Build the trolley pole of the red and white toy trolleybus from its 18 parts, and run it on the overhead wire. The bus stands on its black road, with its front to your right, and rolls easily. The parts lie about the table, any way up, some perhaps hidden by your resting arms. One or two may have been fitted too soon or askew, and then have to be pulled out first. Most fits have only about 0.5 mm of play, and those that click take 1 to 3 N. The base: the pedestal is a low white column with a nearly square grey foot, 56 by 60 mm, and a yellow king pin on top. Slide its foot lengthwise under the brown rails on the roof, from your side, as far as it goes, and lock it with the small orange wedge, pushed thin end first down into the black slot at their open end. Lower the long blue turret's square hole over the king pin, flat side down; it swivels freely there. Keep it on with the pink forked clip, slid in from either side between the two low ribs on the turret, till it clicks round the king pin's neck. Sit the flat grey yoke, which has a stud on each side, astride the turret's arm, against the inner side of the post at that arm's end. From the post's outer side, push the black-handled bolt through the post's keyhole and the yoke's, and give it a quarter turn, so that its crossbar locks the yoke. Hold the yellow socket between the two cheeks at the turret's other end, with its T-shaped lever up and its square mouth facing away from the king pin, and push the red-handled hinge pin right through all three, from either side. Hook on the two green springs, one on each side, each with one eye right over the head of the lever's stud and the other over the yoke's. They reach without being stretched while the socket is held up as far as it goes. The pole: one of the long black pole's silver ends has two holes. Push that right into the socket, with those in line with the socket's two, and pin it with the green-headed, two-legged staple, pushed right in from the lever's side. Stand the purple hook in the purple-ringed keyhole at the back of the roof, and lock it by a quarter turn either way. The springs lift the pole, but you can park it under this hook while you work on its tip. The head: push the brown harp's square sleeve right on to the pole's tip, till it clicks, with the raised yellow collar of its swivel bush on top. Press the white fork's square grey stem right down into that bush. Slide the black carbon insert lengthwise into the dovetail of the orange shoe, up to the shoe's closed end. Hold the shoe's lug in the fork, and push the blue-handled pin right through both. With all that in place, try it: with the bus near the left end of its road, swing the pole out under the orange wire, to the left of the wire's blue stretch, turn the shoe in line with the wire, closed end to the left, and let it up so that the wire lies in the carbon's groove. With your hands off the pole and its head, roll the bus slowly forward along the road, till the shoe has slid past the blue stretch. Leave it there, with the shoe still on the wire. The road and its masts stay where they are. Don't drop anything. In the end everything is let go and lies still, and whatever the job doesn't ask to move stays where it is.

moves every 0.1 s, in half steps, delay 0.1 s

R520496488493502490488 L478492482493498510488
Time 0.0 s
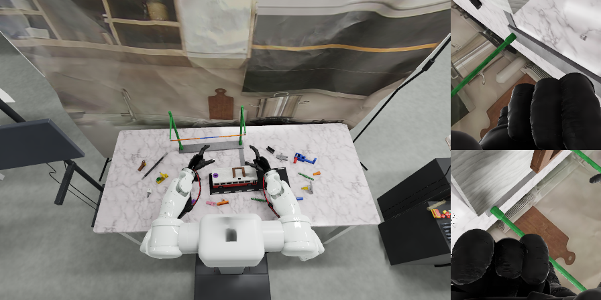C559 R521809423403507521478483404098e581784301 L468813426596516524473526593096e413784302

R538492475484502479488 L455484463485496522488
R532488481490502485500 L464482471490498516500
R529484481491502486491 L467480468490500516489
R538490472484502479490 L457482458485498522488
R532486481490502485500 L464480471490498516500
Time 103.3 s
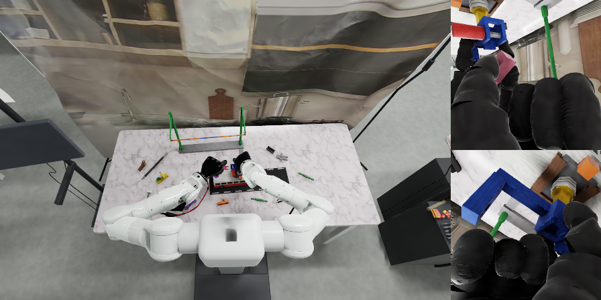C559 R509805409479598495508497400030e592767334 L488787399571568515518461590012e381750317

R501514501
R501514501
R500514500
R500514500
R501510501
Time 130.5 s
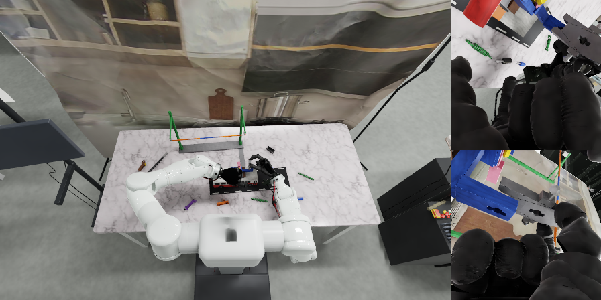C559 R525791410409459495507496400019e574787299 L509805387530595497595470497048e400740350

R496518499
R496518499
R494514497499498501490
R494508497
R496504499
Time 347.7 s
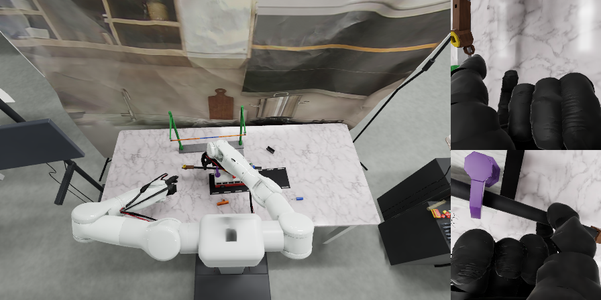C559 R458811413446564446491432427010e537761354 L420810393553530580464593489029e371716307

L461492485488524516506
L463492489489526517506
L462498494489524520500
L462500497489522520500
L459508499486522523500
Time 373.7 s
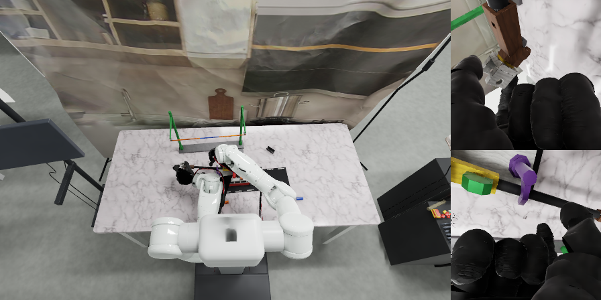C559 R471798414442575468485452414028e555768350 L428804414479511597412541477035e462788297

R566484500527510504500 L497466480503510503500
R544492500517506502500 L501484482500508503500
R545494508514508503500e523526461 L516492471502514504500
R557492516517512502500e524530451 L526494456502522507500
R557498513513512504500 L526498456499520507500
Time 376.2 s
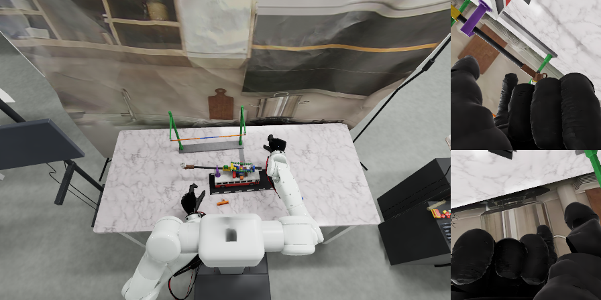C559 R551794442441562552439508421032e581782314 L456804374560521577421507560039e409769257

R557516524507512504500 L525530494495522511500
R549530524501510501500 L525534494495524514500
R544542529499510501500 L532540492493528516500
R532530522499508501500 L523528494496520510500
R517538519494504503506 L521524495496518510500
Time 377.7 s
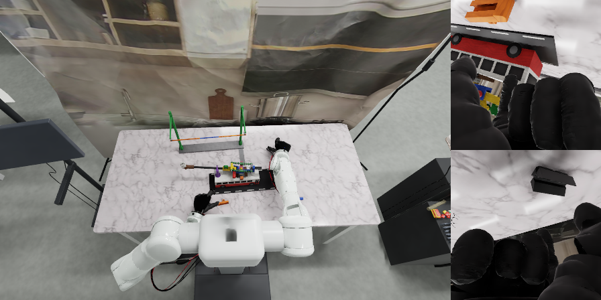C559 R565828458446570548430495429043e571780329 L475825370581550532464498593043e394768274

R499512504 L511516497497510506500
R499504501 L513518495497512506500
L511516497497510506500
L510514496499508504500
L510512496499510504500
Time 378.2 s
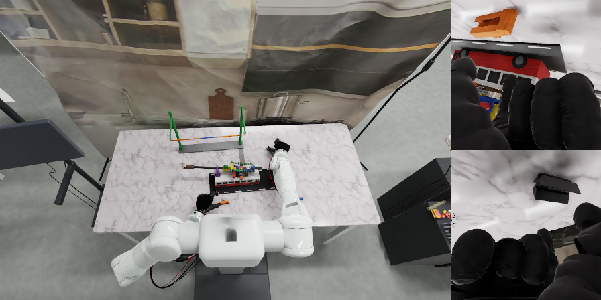C559 R565830459446570547430494429043e570780331 L478828370580554524472498596043e394769277

L510514496497510506500
L510514498497508506500
L506510497
L501504499
hold
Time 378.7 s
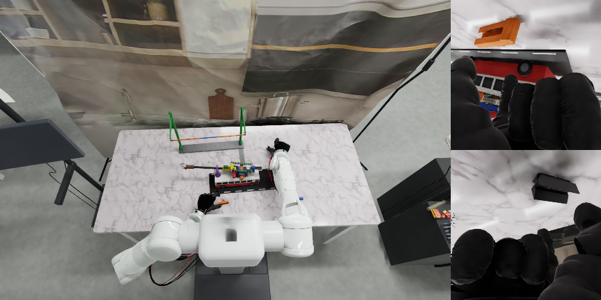C559 R565830459446570547430494429043e570780331 L480831369580557519478498598043e393769279

hold
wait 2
R500518500501500499493 L501520499500502500485
R499532501504498498493 L503532497500502500485
R500538497 L501532499499500501494
R503530497501500499500 L503524500500500500495
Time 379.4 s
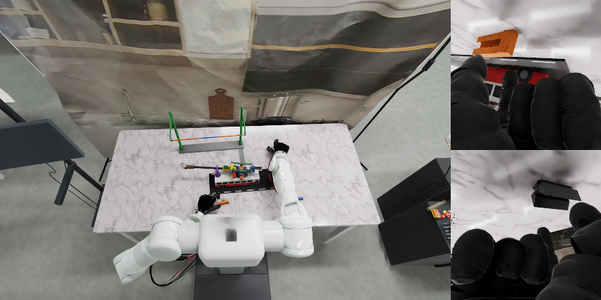C559 R564834459446569548431496428038e569780332 L480835369580558518479499598029e394770280

R501522501 L501520501500500500494
R500518500 L503518500
R501516501501500501500 L503514500
R503510500 L503506500
R503512497 L501508501
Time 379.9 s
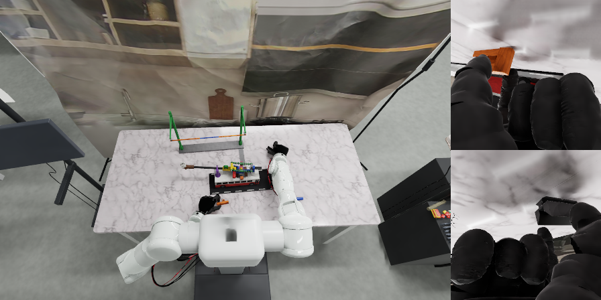C559 R564839459446569549431497428038e567779334 L480839369580558517479499598023e397772280

R503512500 L501510501
R503514500 L501514501
R503508500500500500462 L503508500500500500478
R503502500500500500462 L503502500500500500478
R503502500500500500483 L501500501500500500495
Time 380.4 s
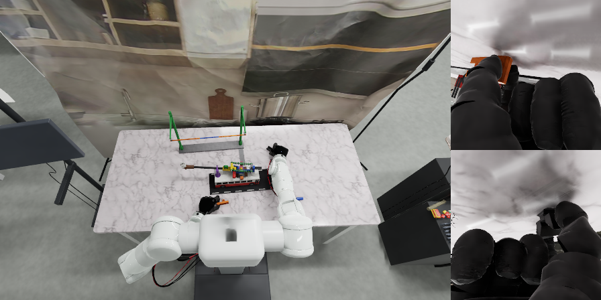C559 R564841459446569549431497428020e566779335 L480842369580558517479499598008e398773280

R503502500500500500484 L501500501500500500495
R501500499499500499484 L500500500500500500495
R501500499 L501500499
hold
R504502498
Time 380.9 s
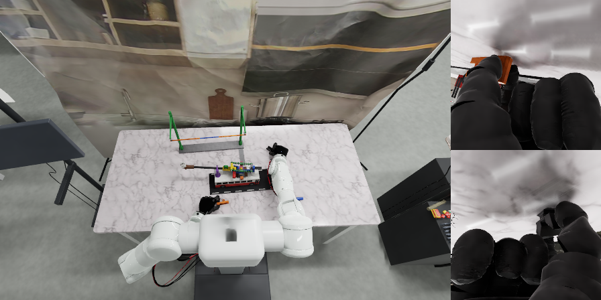C559 R564841459446569548431497427020e566779335 L480842369580558517480499598008e397773280

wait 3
R501486499 L500484500
R501472499 L500468500
R500460503 L499460501
R497458503 L497460503
R499474501 L499476501
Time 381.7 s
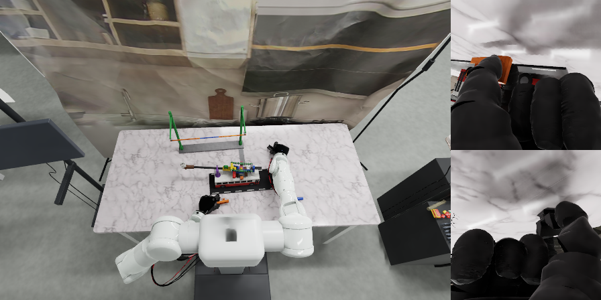C559 R565836459446569548431497428020e568780332 L481836369580558517480499598008e395771280

R499490501 L499490501
hold
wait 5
R483470478513494498490 L505466521493502499495
R465442455525486494490 L512434542483504500495
R455434443530482492490 L515406562486506500495
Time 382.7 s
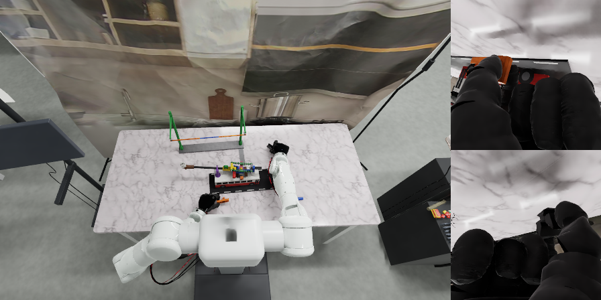C559 R562830456446567551433503425020e571781327 L481831370580559513480505598008e393770282

R452434443530480492490 L517402560486506500495
R451432442530478492490 L514406561486506500495
R451434442530480492490 L515404562486506500495
R451434442528480491490 L513406562486504500495
R451434442528480491490 L517402563487506499495
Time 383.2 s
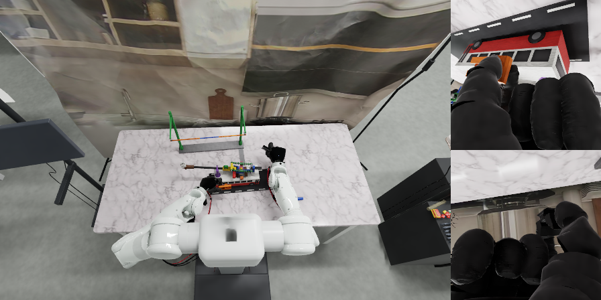C559 R551812442441556558448529420020e578785309 L484811383579561497485524596008e391769296

R452434443530480492490 L517404563486506500495
R451436442528480494490 L516404565486504500495
R454436442527480492490 L516406565486504500495
R452432443528480491490 L513406565486506500495
R457440450527482492490 L514432566486506500495
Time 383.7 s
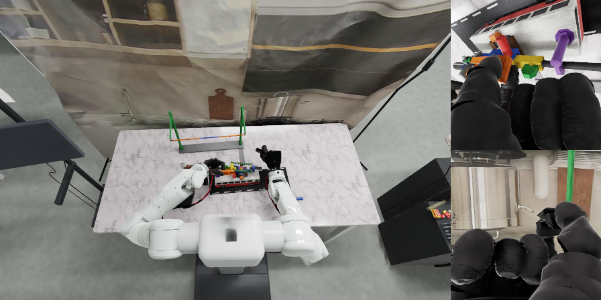C559 R540794428435546561465553423020e584783297 L489790396578560482490541591008e396769317

R461448454523484494490 L513460568484504502495
R470458462518486495490 L514478555484504502495
R468458461518486495490 L509486534493502502495
R465458458521484492490 L503496514
R468466464518486495490
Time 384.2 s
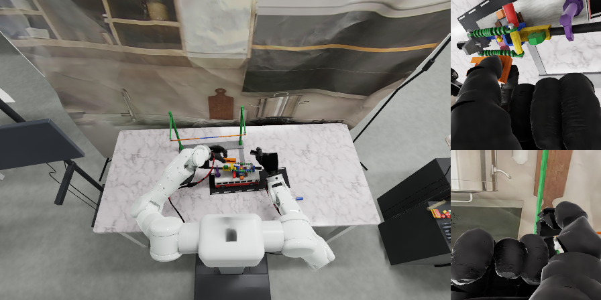C559 R531781418430537561478570432020e588781293 L491782407577558473493550586008e403765334

R468492461518486495490
R464510457523486494490
R472518468514488494490
R477520478508492497490
R477516481510494498490
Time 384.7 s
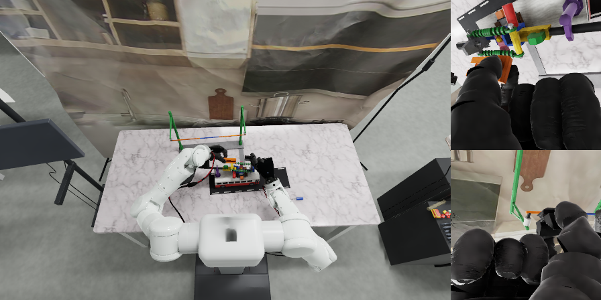C559 R524780408425531558489581443019e589780292 L491782408577558473493550586008e403765334

R477518484507494498490
R483514489507494498490
R490508493
R489504497
R483500498
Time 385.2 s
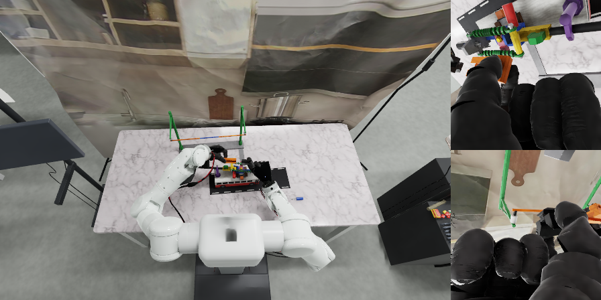C559 R520783405423529557493585447019e588781292 L491782408577558473493550586008e403765334

R482498499
R483498500
R483496500
R489498500
R494498500
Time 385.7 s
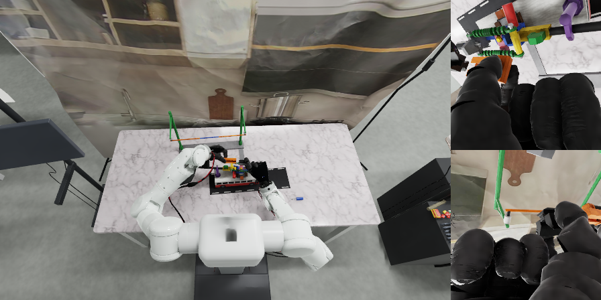C559 R517783405423529557493585447019e586782293 L491782408577558473493550586008e403765334

hold
hold
R493498502500498503490
R487498505500496506490
R487498505500496506490
R494500503
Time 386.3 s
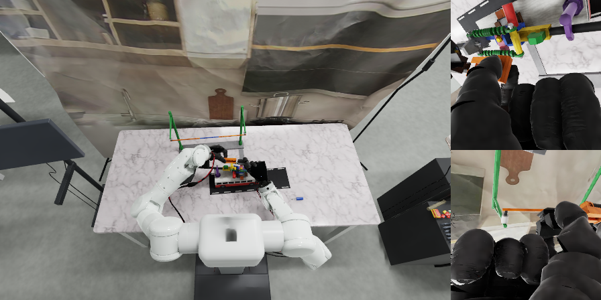C559 R515783405422527556492585447019e585782294 L491782408577558473493550586008e403765334

hold
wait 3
R497500500
R497500500500498500490
R494500500
R492500500
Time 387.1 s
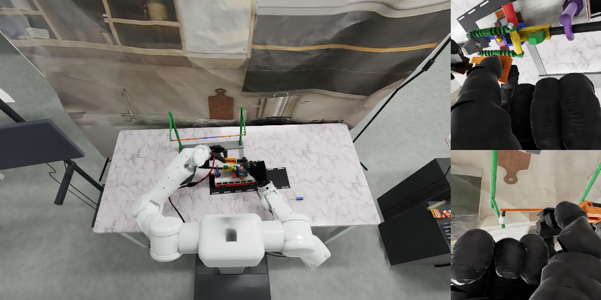C559 R514783406421527555492585447019e585783294 L491782408577558473493550586008e403765334

R490500499
R490500499
R489498500
R489498500
R493498499
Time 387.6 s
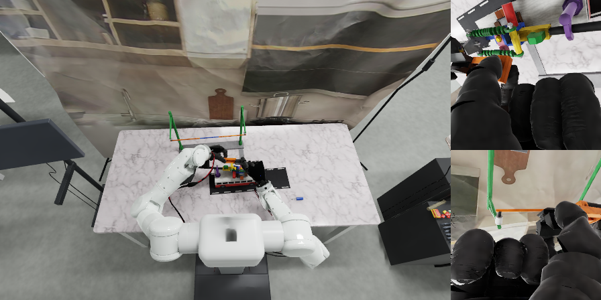C559 R512783405421527555492585447019e584783295 L491782408577558473493550586008e403765334

hold
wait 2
R496498502
R493498502501498501490
R490498502
R489498500
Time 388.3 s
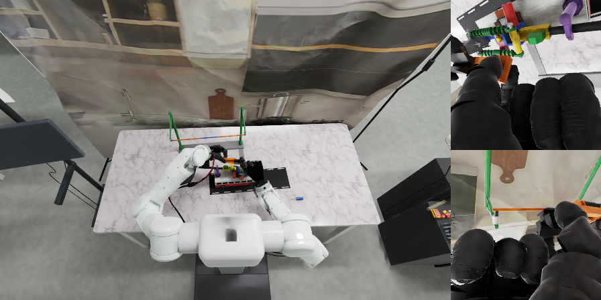C559 R510782406420526554492585448019e583784295 L491782408577558473493550586008e403765334

R486498500
R486498500
R490498499
R490498499
R487498499
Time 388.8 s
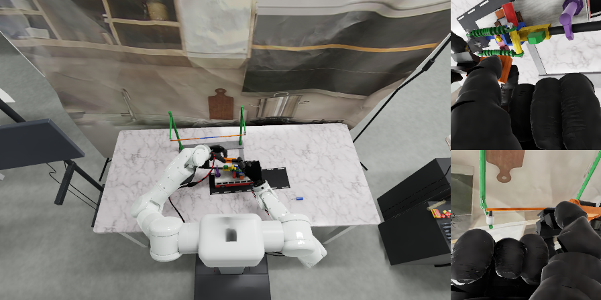C559 R507782405420526554492585448019e581784296 L491782408577558473493550586008e403765334

R489498500
R496498502
hold
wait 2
R494498500
R487498499
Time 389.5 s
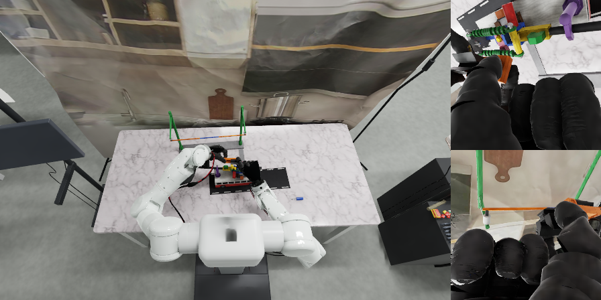C559 R506782405420526554492585448019e581785296 L491782408577558473493550586008e403765334

R489498500
R490498499
R487498499
R489498500
R489498500
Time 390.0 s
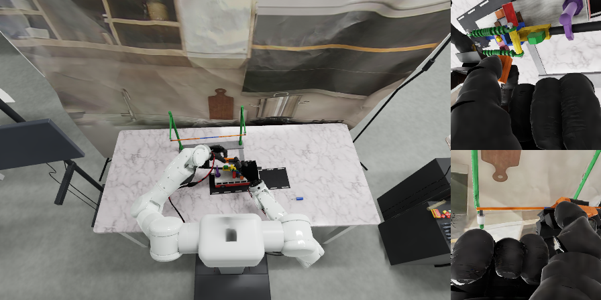C559 R503782405420526554492585448019e579785296 L491782408577558473493550586008e403765334

R487498499
R489500497
R494500500
hold
hold
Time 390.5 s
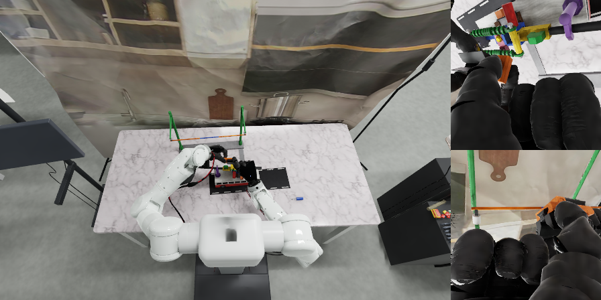C559 R501781405420526554492585448019e578786297 L491782408577558473493550586008e403765334

hold
L501500499500500500514
L501500499500500500513
L501500499500500500506
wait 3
L492498500500500500512
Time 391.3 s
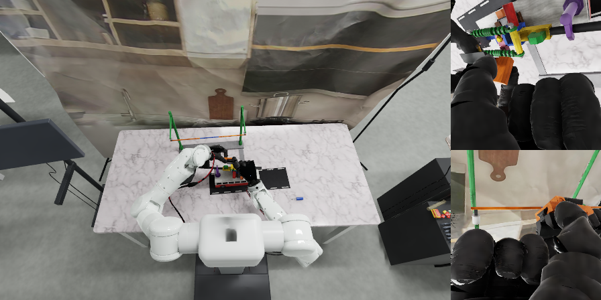C559 R501781405420526554492585448019e578786297 L491782408577558473493550586015e403765334

L486496500500500500512
L480494503500498500511
L482494505500498500506
L486496503
R500500500490498499490 L492498503514502500500
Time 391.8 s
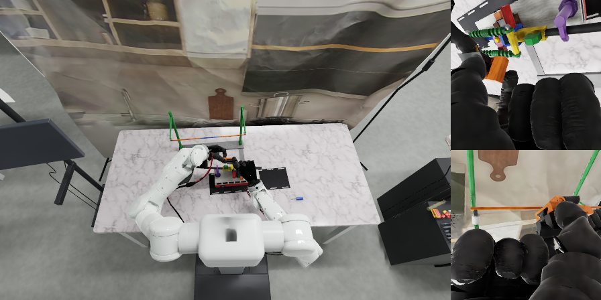C559 R501781405420526554492585448019e578786297 L489781407577558473493551586030e401764333

R500498500479498499490 L496500502527504498500
R503494500477498500490 L494504497530502498507
R503492500479498499490 L493504496528502497507
R504494501479498499490 L494502497528502497500
R504492501479498499490 L494504497528502499500
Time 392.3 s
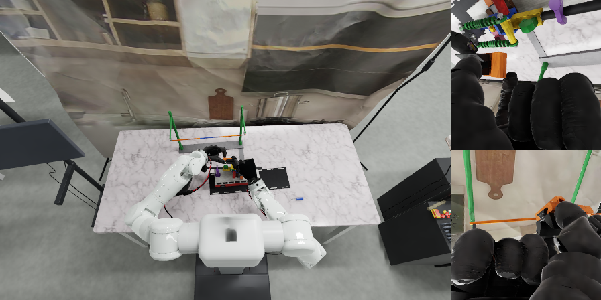C559 R500782406419536547494574433019e581784295 L488781408578561485496529595036e398767325

R504494501479498499490 L496504496528502499500
R504492501479498499490 L494504497530502498500
R504494501477498498490 L494504497530502498500
R504492501479498499490 L494504497527502498500
R503490503479498499490 L496504496527502498500
